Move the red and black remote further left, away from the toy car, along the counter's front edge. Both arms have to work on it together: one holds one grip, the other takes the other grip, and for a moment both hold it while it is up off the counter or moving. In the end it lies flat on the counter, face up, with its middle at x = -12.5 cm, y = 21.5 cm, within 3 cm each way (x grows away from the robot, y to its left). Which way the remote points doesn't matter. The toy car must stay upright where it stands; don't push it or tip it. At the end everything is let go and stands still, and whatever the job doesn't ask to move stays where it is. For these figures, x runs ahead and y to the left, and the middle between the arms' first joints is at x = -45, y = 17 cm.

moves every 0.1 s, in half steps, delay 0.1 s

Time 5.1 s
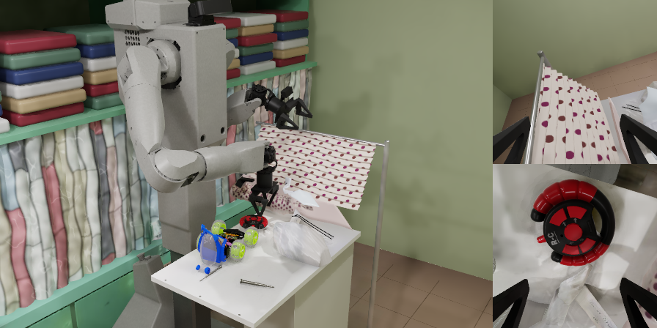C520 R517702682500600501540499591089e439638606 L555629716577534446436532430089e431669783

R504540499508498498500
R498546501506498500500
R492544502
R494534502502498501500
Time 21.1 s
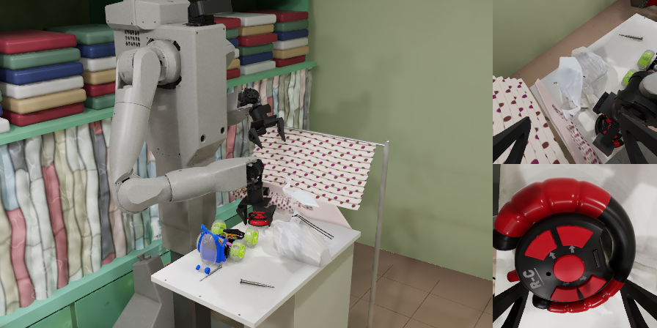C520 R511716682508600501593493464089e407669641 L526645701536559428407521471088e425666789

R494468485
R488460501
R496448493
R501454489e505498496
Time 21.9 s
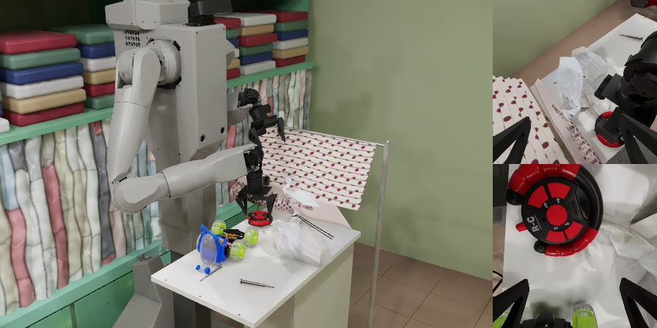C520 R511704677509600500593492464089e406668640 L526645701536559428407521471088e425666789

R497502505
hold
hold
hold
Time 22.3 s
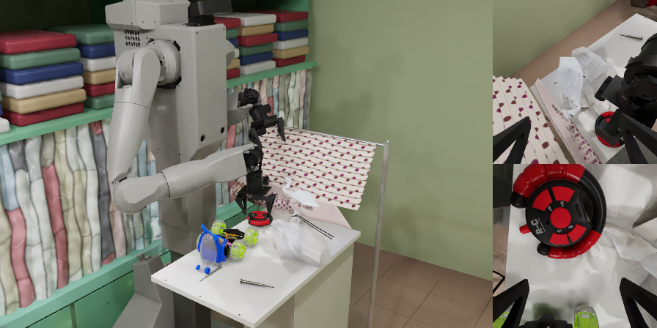C520 R510704678508600500593492464089e406668640 L526645701536559428407521471088e425666789

hold
hold
hold
hold
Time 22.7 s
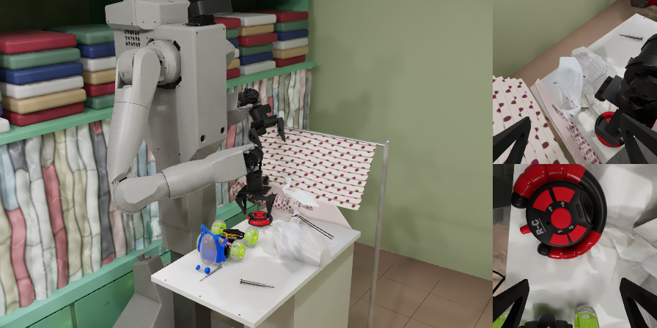C520 R510704678508600500593492464089e406668640 L526645701536559428407521471088e425666789

hold
hold
hold
hold
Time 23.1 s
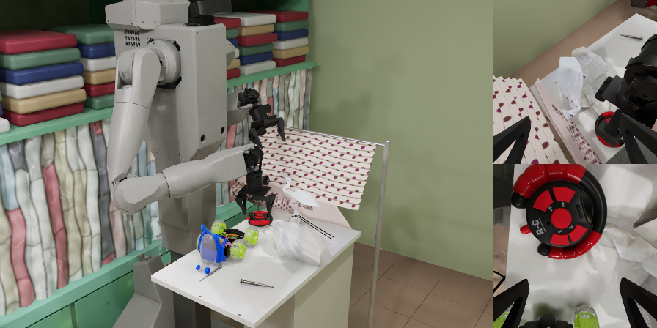C520 R510704678508600500593492464089e406668640 L526645701536559428407521471088e425666789

hold
hold
hold
hold
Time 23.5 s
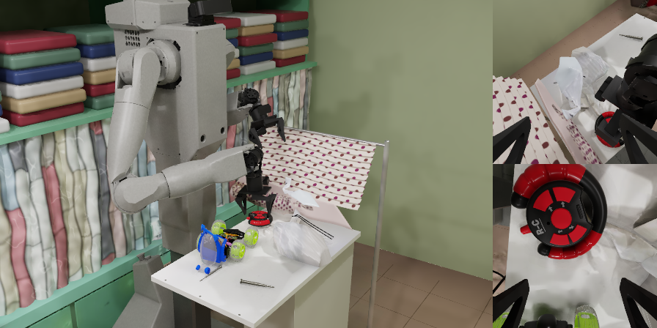C520 R510704678508600500593492464089e406668640 L526645701536559428407521471088e425666789

done
